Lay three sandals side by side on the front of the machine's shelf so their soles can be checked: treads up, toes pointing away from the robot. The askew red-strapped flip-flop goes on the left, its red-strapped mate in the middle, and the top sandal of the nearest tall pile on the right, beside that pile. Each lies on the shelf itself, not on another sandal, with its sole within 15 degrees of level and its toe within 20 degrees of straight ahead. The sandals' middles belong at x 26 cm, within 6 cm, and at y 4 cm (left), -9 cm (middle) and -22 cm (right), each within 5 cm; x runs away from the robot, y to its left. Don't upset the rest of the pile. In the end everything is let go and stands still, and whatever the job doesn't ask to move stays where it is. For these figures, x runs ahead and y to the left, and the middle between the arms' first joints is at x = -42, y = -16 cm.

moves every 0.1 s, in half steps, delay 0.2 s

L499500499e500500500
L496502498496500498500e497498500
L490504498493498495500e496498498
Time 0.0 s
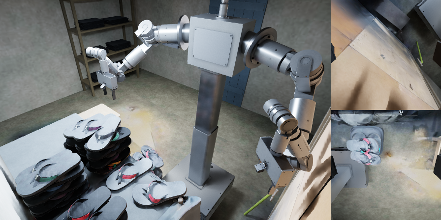C534 R403681551500600499425501566096e411665602 L603678375505600502494499600096e645664391

L483506496492498494500e492494497
L478506493489498494500e490494495
L475508493483496493500e489494497
L471510491481496493500e486492496
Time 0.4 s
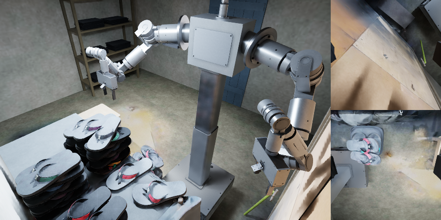C534 R403681551500600499425501566096e411665602 L600679374509600495493505600096e644663391

L465512491479498492500e483490496
L462512491476498492500e480488496
L458512489472498493500e479488495
L455512489468500494500e478488496
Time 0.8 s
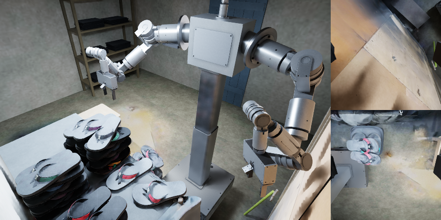C534 R403681551500600499425501566096e411665602 L593681372515597479491522597096e640661390

L452512489465502494500e476488497
L450514489463504495500e473488497
L447512492463506498500e475488499
L444510494462508499500e472488499
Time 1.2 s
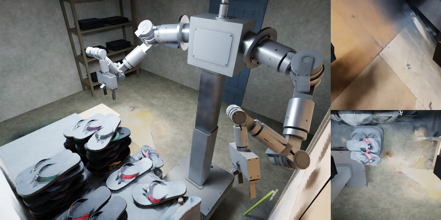C534 R403681551500600499425501566096e411665602 L582684369518587455493547588096e635658389

L439510495459512502500e472488499
L438510500457516503500e473488500
L437510505459520505500e472488501
L434510511460522506500e473490503
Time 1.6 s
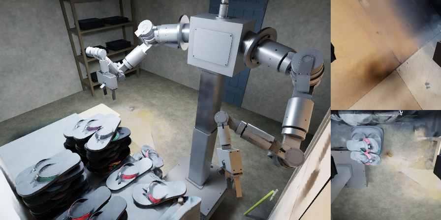C534 R403681551500600499425501566096e411665602 L569686368512570429498572570096e629656389

L434512516461526508500e471490504
L435514524461530508500e474492504
L436516531464534508500e476492506
L438520539467536508500e476492506
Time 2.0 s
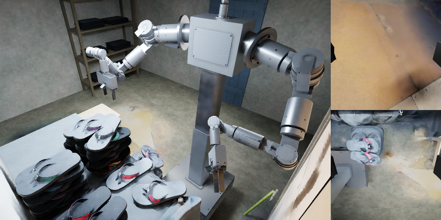C534 R403681551500600499425501566096e411665602 L555689371492545411504589545096e624654390

L444524545470538508500e476494506
L449528551473540506500e478494506
L456534556477542504500e481496506
L463538560481542503500e483496505
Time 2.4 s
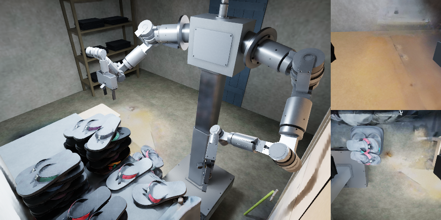C534 R403681551500600499425501566096e411665602 L542694381464523410508597522096e619652391

L473542559482542500500e483496505
L481546560483542499500e486498505
L490550560487540498500e488498505
L497550556490538495500e488498505
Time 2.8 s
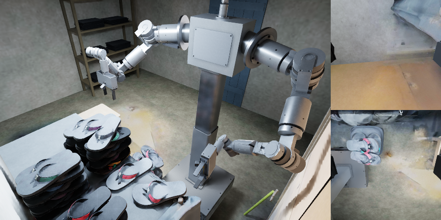C534 R403681551500600499425501566096e411665602 L536703394436511424511599505096e615652392

L503550551492534494500e490498504
L509548546493532495500e490500504
L512544543495530494500e491500502
L515540535496524493500e494500503
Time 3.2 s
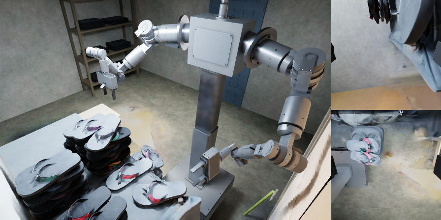C534 R403681551500600499425501566096e411665602 L536714406418509443514599496096e613651393

L514534528497520494500e496500501
L512528522497516494500e496500501
L511520515499512496500e497500500
L507512507499506499500e499500501
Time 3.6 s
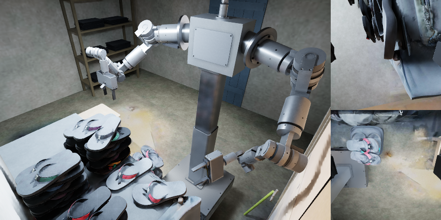C534 R403681551500600499425501566096e411665602 L539721412411512456518598491096e612651394

L503504503e499502501
hold
hold
hold
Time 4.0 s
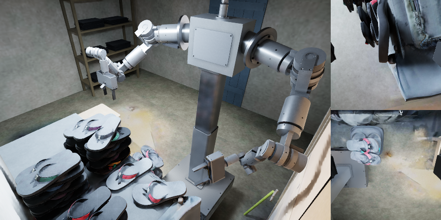C534 R403681551500600499425501566096e411665602 L539723413410513459518598490096e611652394

hold
L489500494500500500460
L479502489500500500460
L485500492501500501465
L485500492501500501477
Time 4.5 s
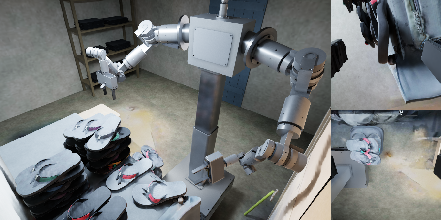C534 R403681551500600499425501566096e411665602 L537723412410513459519598489061e611651394

L479500489500500500492
L485498492
L483500493
L478502490
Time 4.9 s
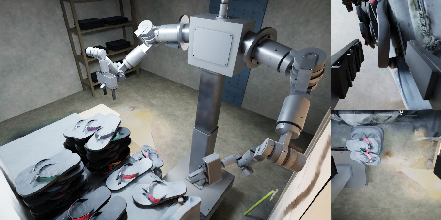C534 R403681551500600499425501566096e411665602 L534723411410513459518598490040e610650394

L485500492
L485500492
L478502490
L485500492
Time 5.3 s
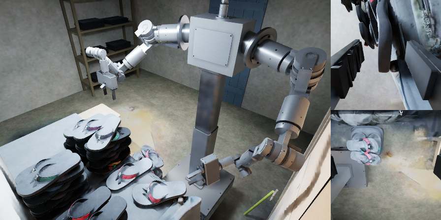C534 R403681551500600499425501566096e411665602 L530724409410513459518598490040e608649394

L485500492
L478502490
L485500495
L485498492
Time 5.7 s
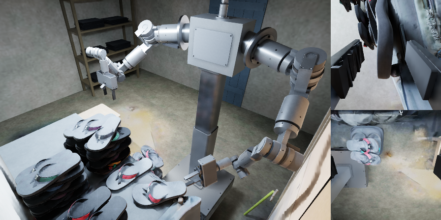C534 R403681551500600499425501566096e411665602 L526724407410513459518598490040e607648394

L478500490
L483500493
L485500492
L479502489
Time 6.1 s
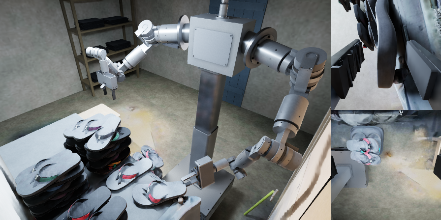C534 R403681551500600499425501566096e411665602 L523724406410513459518598490040e605648395

L485500495
L485500495
L478504490
L485502492
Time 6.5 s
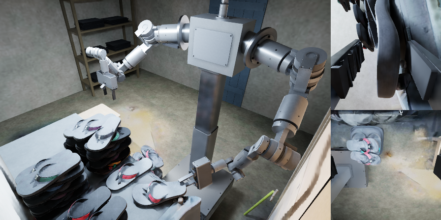C534 R403681551500600499425501566096e411665602 L519724404410513459518598490040e604647395

L496500498500502500460
L500500500500502500460
L500498500501500501486
L500500500500500500489
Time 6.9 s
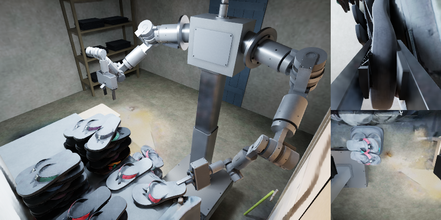C534 R403681551500600499425501566096e411665602 L517725403409513459518598490012e604647396

L500500500500500500489
L500500500500500500489
L503464497491498508490
L504430496484498515490
L506420495479498519490
L507416493478498523490
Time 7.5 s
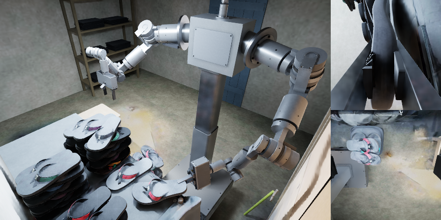C534 R403681551500600499425501566096e411665602 L518717403409505458513598484012e604646395

L506454497487500512490
L500492500
hold
hold
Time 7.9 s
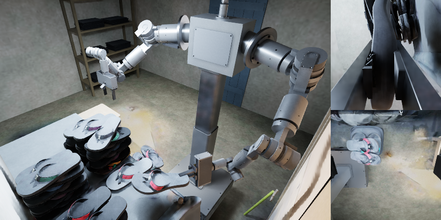C534 R403681551500600499425501566096e411665602 L519707402410492458504596473012e603645395

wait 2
L500500500464496484490
L500500500427492466490
L499500501419494460490
L499498501419494460490
L499498501417492462490
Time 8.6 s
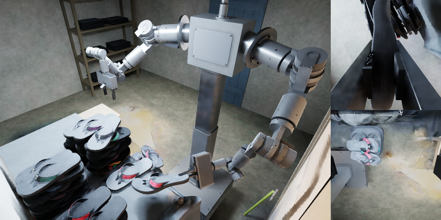C534 R403681551500600499425501566096e411665602 L519707402410492457524573436012e598643397

L497500503417492462490
L497500503420494462490
L499498501420494462490
L499498501417494462490
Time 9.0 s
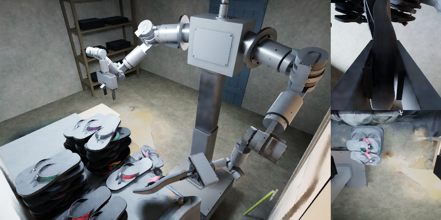C534 R403681551500600499425501566096e411665602 L519707402410492457543502410012e589639404

L497498503417494462490
L498498504417492462490
L498498504419492460490
L493508495443494470490
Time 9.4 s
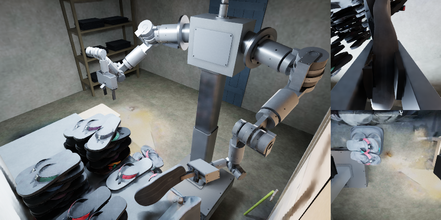C534 R403681551500600499425501566096e411665602 L519707402410491457540443428012e582637411

L489516485466496480490
L495510491484498488490
L495510491484496488490
L491518484473494482490
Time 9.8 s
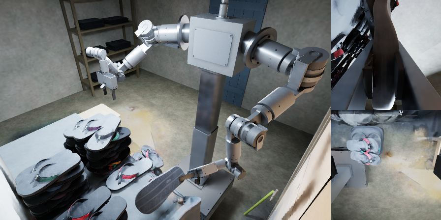C534 R403681551500600499425501566096e411665602 L518709400410494456530418451012e578636417

L493512493481498488490
L493512493484498488490
L492518485475496482490
L495510491484498488490
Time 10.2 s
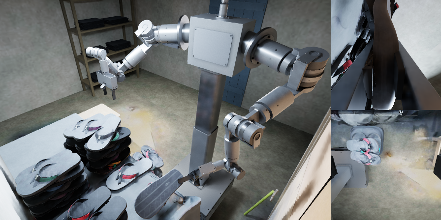C534 R403681551500600499425501566096e411665602 L516712397411497454521408466012e576636420

L493512493482498486490
L491518487473496482490
L493510493482498489490
L493512493484498488490
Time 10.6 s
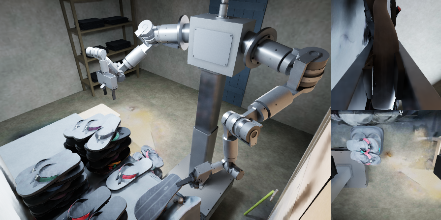C534 R403681551500600499425501566096e411665602 L515716395412500452510402483012e575636423

L491520487477496480490
L495512494484498488490
L493512495494500497490
L491520490497500497490
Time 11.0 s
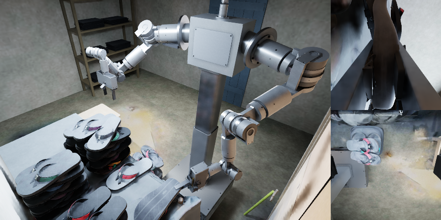C534 R403681551500600499425501566096e411665602 L514718393413502450500400495012e575637426

L495512491
L501510499500500494524
L504514502505500490524
L503512503506500489510
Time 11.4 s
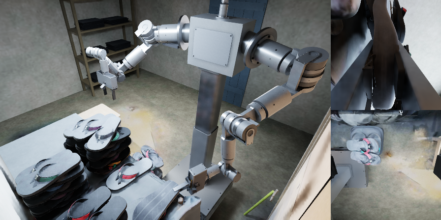C534 R403681551500600499425501566096e411665602 L513722392413504450497400496025e575637427

L503510503506500489500
L511506509503500494500
L518500516
L522502518
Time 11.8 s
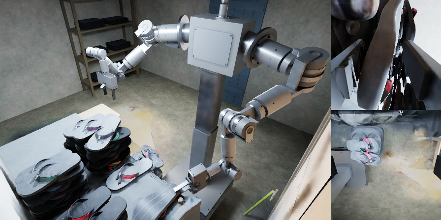C534 R403681551500600499425501566096e411665602 L514724393414512451491401492035e573635426

L522502518
L522500518
L522500518
L522502518
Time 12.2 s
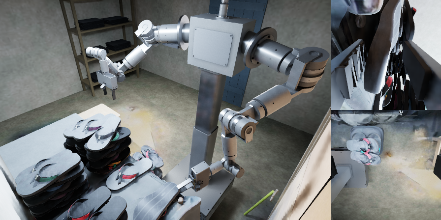C534 R403681551500600499425501566096e411665602 L519724397414512451491401492035e573635427

L522502518
L512502511
L513484521502500496500
L521466535503500492500
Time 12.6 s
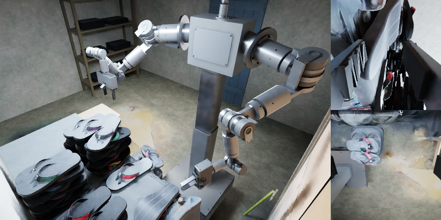C534 R403681551500600499425501566096e411665602 L522724400414512451491401492035e573634428

L522460539503500492500
L521460541505500493500
L510478523
L501494504
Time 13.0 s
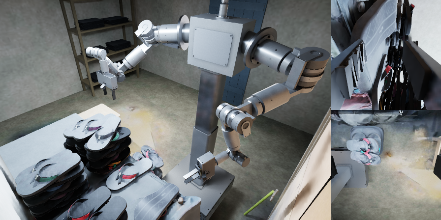C534 R403681551500600499425501566096e411665602 L527716408415518451485402489035e570629429

hold
hold
L497506508e501502501
L484518533503504497500e504510502
L468534566506506497500e507518505
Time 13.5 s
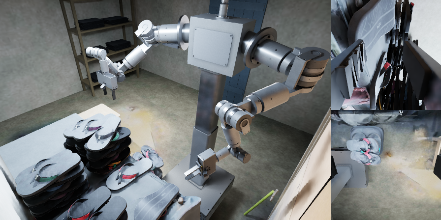C534 R403681551500600499425501566096e411665602 L527716409415519451485402489035e569627430

L454542592507506496500e514530509
L443542613510506496500e517536509
L434534621509506498500e522544510
L429526621507506496500e526548511
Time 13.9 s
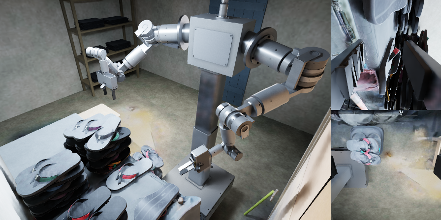C534 R403681551500600499425501566096e411665602 L517724428413524457481403485035e571633431

L425514611506502497500e528550513
L425504590503498497500e532552514
L429498564502496496500e533550510
L434492538500496494500e534546507
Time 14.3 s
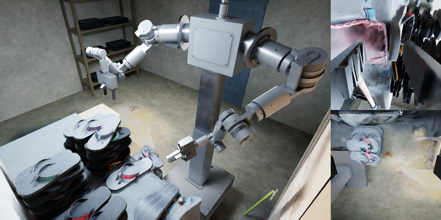C534 R403681551500600499425501566096e411665602 L501727452413527459478404483035e577642434

L446494511497494494500e532542506
L458500492496492493500e531538510
L471504483496492493500e526532508
L481504482497494494500e521524505
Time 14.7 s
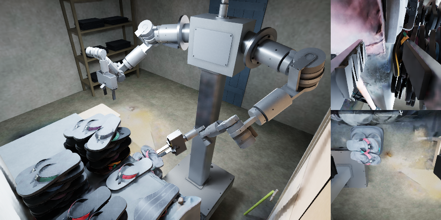C534 R403681551500600499425501566096e411665602 L488726456416531456474405484035e583651435

L491504487499496496500e511514503
L497502494e504506502
hold
hold
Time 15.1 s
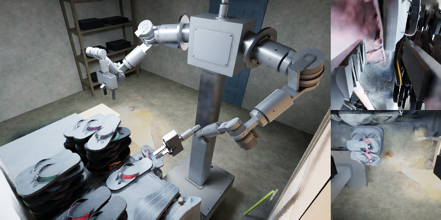C534 R403681551500600499425501566096e411665602 L486727453418533453471405484035e587655436

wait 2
L492502494
L482502486
L479502486
L478502488
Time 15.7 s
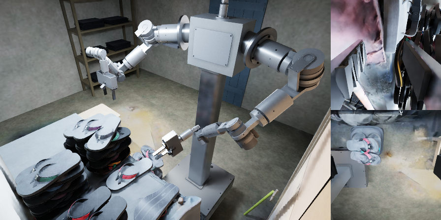C534 R403681551500600499425501566096e411665602 L484727452418533453471406484035e587655437

L478504488
L479504486497500500500
L479504489
L479504489
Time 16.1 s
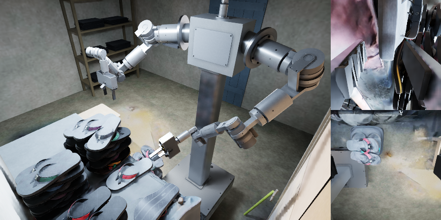C534 R403681551500600499425501566096e411665602 L479728449418532452471405485035e586654438

L478502488
L478502488
L479502489
L479502489
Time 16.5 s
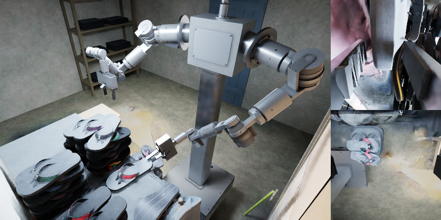C534 R403681551500600499425501566096e411665602 L474729446418532452471405486035e585654441

L489500494501500501465
L497500500501500501465
L500500500500500500489
L500500500500500500489
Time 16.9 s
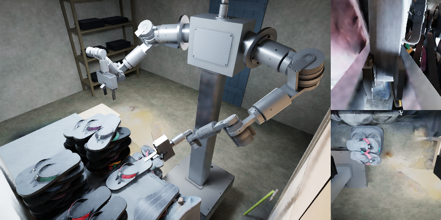C534 R403681551500600499425501566096e411665602 L472729445418532452471405485012e585654442

L500500500500500500489
L513474491498500510490
L525448483499502520490
L531446475499504525490
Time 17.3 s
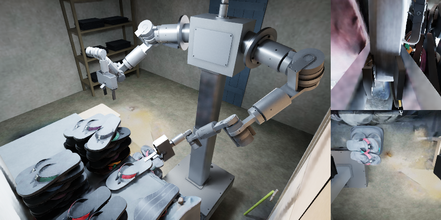C534 R403681551500600499425501566096e411665602 L473726445417529452475404486012e585654439

L536448471497504532490
L543452470497506532490
L547452466498506531490
L553448457500506533490
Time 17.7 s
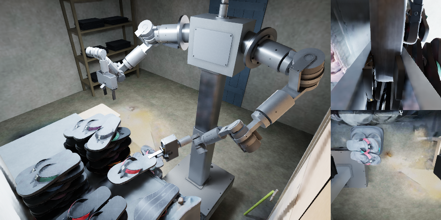C534 R403681551500600499425501566096e411665602 L481714439411508455497401488012e589654428

L559446458500508533490
L534472475499504517490
L508496490
hold
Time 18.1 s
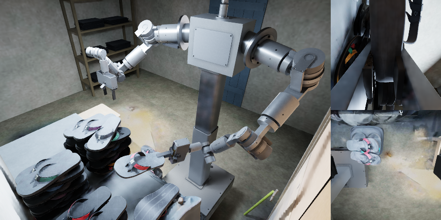C534 R403681551500600499425501566096e411665602 L491705432409490459516402488012e594655419

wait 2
L500500500543504518490
L500500500586510538490
L501500499595510543490
L501502499595510543490
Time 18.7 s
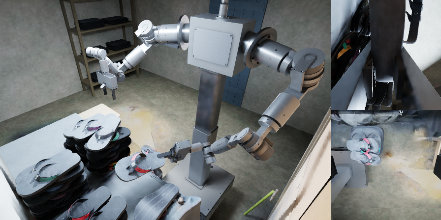C534 R403681551500600499425501566096e411665602 L490705432409490460529415456012e597657418

L501502499595510543490
L501502499595510543490
L501500499594510542490
L501500499597510542490
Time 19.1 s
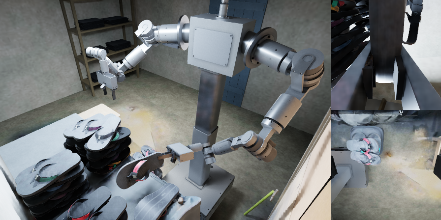C534 R403681551500600499425501566096e411665602 L491705432409490459542480411012e602660417

L501500499597510542490
L501502499595510543490
L501502499595510543490
L500502500595510543490
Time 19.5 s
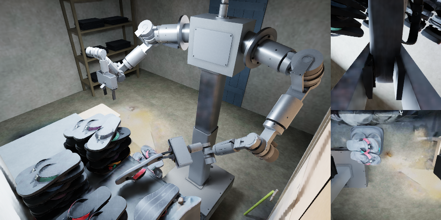C534 R403681551500600499425501566096e411665602 L491704432409490459528558424012e606664418

L501504486562496527490
L501508477526484508490
L500510476521482505490
L500510476522480507490
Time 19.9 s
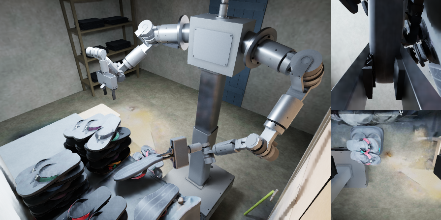C534 R403681551500600499425501566096e411665602 L491705429412492453513591460012e607666421

L498510477521478508490
L497510479521480511490
L497512479522478512490
L497512479522476512490
